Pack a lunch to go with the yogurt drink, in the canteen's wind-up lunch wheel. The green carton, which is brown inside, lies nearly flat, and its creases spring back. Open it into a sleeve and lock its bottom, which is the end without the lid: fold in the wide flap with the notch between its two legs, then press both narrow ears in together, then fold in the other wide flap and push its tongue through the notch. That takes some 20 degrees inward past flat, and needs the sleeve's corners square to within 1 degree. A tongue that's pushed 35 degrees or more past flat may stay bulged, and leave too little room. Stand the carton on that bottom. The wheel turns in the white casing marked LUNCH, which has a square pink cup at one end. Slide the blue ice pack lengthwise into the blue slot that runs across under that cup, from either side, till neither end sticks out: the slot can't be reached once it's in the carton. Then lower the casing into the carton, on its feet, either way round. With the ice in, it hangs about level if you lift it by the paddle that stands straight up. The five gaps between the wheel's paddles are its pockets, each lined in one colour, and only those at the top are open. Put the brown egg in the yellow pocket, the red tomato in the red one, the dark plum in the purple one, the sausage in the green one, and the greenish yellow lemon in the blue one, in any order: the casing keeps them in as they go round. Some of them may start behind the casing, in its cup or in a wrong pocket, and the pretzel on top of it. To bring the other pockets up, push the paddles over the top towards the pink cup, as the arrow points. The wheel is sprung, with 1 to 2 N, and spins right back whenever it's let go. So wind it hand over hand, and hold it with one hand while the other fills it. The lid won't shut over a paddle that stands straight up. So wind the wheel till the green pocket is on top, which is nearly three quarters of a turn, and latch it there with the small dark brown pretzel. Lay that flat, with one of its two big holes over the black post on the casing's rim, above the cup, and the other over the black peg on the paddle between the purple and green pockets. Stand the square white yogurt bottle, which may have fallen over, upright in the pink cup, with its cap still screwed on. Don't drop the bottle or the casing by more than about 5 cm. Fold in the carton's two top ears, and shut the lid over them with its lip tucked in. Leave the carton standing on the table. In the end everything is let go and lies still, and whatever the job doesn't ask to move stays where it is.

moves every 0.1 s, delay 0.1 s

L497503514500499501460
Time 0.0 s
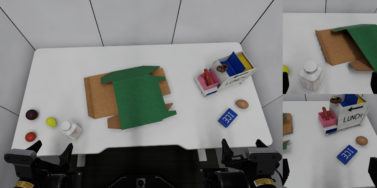C566 R583653273506551586600496496101 L435654273515550585599491488100

L495507529500498502460
L493508540501497502460
L494504531502497502471
L493503532503497503484
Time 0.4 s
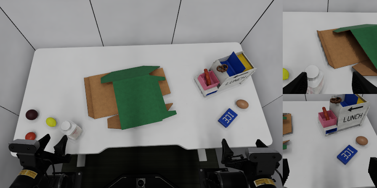C566 R583653273506551586600496496101 L433657282512551585599492491042

L492505537502497503495
L493507543502497502500
L496504532502498501500
L496503532502498501500
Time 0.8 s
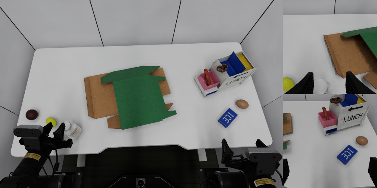C566 R583653273506551586600496496101 L430660293507551585600496494038

L495504536502497501500
L494507542502496502500
L496504531503497502500
L502506530504499501500
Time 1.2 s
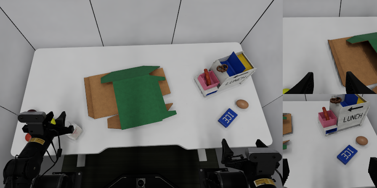C566 R583653273506551586600496496101 L428663305504551586600498497038

L507511534504501500500
L508511532503501499500
L519514523503505495500
L530517515503508491500
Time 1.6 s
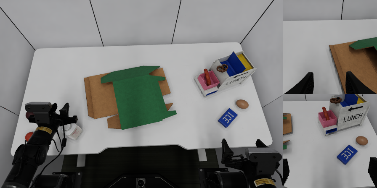C566 R583653273506551586600496496101 L430667314505550587600498496038

L534519511503510489500
L533518510501509486500
L524511507500507488500
L529512506497509486500
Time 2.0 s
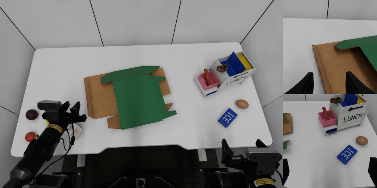C566 R583653273506551586600496496101 L440674317519548586598485487038

L530516506494510484500
L531517507492510480500
L530517506490509479500
L529514505489509479500
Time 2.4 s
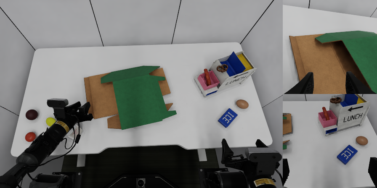C566 R583653273506551586600496496101 L448681318536551578592466480038

L526510506488508479500
L525509507487508480500
L524509506486508481500
L522510505486508482500
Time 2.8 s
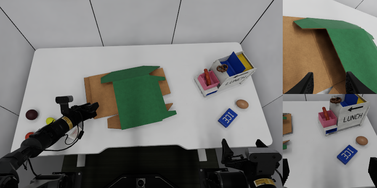C566 R583653273506551586600496496101 L456686320553552567581444480038

L521510504485508482500
L520510504485508483500
L519510503484508483500
L518510502483509484500
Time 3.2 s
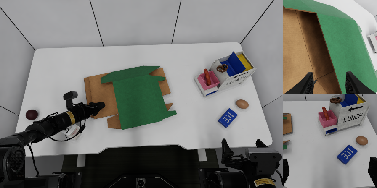C566 R583653273506551586600496496101 L462690321567552553567427486038

L517510502483509485500
L516510501483510486500
L511506500488507490500
L509505500489507491500
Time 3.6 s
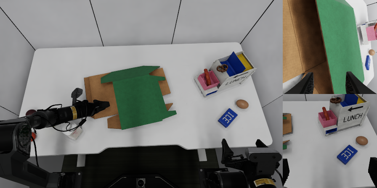C566 R583653273506551586600496496100 L467694321579549537555416495038

L509506501490507492500
L509506501489507492500
L507503500493505494500
L506502500494505495500
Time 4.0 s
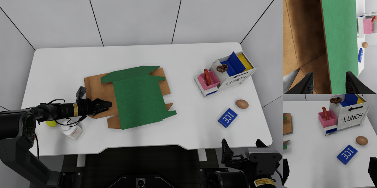C566 R583653273506551586600496496100 L470696321584547526548412501038

L506503500493505495500
L507504501492506495500
L508505500492506495500
L506503500494506496500
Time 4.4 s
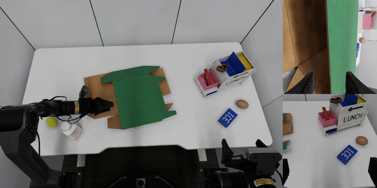C566 R583653273506551586600496496100 L471698322587545519544411506038

L505501499496504497500
L504499499498502498500
L503498499
L503498499
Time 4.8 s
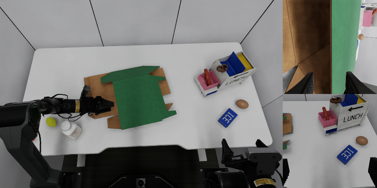C566 R583653273506551586600496496100 L471699322588544515543410508038

L503498499
L503498499
L503498499
L503498499
L503499499
L502499500
hold
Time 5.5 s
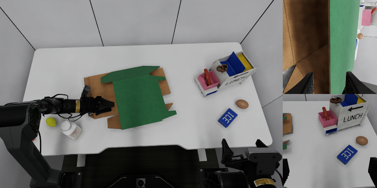C566 R583653273506551586600496496100 L472698322589543515543410508038

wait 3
L507503501
L514506502
L518508503
L519510507
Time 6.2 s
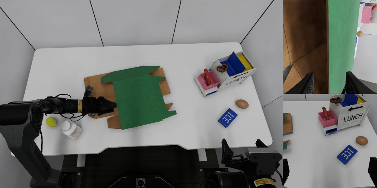C566 R583653273506551586600496496100 L476699321590542512542409508038

L518511508
L518511509
L510508507502498501462
L504504506502499501462
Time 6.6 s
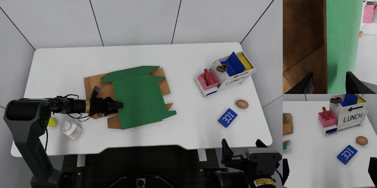C566 R583653273506551586600496496100 L482702322590542512541409509022

L499502505502499501477
L498503505501498502491
L496506505500497503492
L495507505500497503492
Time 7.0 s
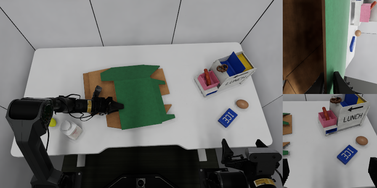C566 R583653273506551586600496496100 L483701322591540511540408506008

L495507505500497503493
R497507513498499500460 L495504505500497503493
R494514526497498501460 L495502505501497503493
R491519536496497501460 L495500505501497503493
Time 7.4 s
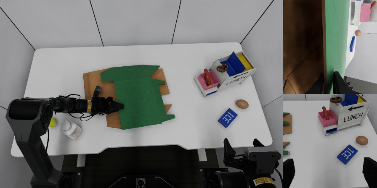C566 R583655276505552585600496496066 L483701322591540511540408506007

R493514529497497501460 L495500505501497503493
R493513530498497501460 L494493505505498503493
R493515533497497501464 L494487505509498504493
R491519538496496501480 L493483505512498504494
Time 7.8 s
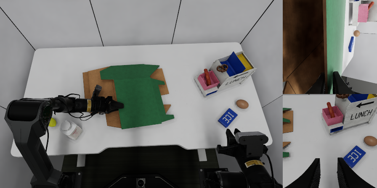C566 R580660286501557582600498500002 L484698323591539513539408503005

R493513529498498500500 L493489503510499504495
R493513530498498500500 L492488504512499504500
R493516533498498500500 L492483504514499504500
R492519538497498500500 L492478504517499503500
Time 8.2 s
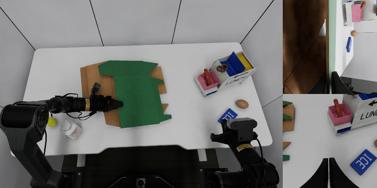C566 R577666296497561579600501503000 L483693323590540516541409493003

R494513529 L493482504514499502497
R485504526500496501500 L494481504516500502497
R476498526500494502500 L493478505518500502497
R475494525500494502500 L493478506517500502497
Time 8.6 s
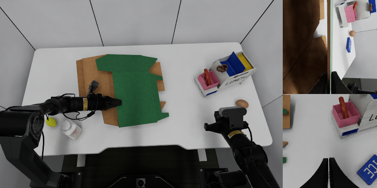C566 R573670305494564576600502506000 L482687322590539519542412478002

R472484522502494503500 L493482506517500502498
R468478519504494504500 L493485505517500502498
R464475517504493504500 L493486505518500502498
R474481513503496503500 L494489505514499501498
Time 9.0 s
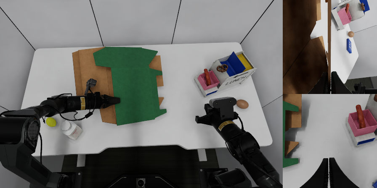C566 R563665311485562577599507513000 L481683323590537523543418463002

R474482512502495502500 L493490505514499501498
R472482512501495502500 L493490505515500502498
R466479514502494503500 L493489505517501502498
R475484510502495502500 L494490504513500501498
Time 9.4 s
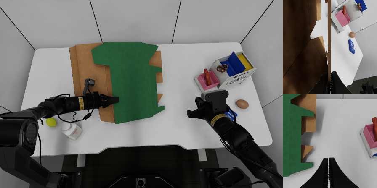C566 R553658315478560577598511519000 L480682324590536526545425452002

R475484510502495502500 L494491504514500501498
R471482512502494502500 L494490504515500502498
R465477514502493503500 L493489504517501502498
R474483511501495502500 L494489503514500501498
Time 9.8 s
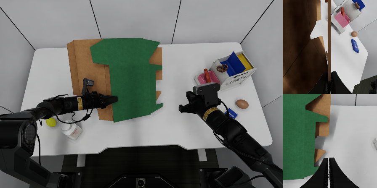C566 R543653318471558576596514525000 L478681324589536528545433441002

R473485510501495502500 L494490503514500501498
R470483510501495503500 L495490503515501502498
R464479512501494504500 L494490504517501502498
R473484509501495503500 L495490503513500501498
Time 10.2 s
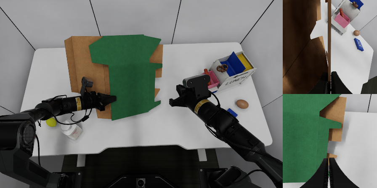C566 R534647322465556575594517531000 L477681325589535531546443432002

R473484509501495503500 L494490503513500501498
R469483511501494503500 L494490503514500502498
R463478513502493504500 L493490503517501503498
R472484509502495503500 L495491503513500501498
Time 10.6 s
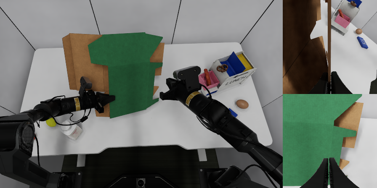C566 R524642325458553574591521536000 L476680325588534533546454424002

R472484509502494502500 L495492503513500501498
R468481510502494503500 L494492503514500502498
R462477512503493504500 L493492503516501503498
R472483508502494503500 L494491503513500502498
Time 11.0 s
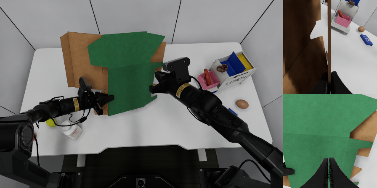C566 R514636329452550572588524542000 L474680326588533535546466418002

R472483509502494503500 L495491503514500502498
R468481510502494503500 L494491503515500502498
R463478512502493504500 L494491503516501503498
R473484508502494502500 L495491503513500502498
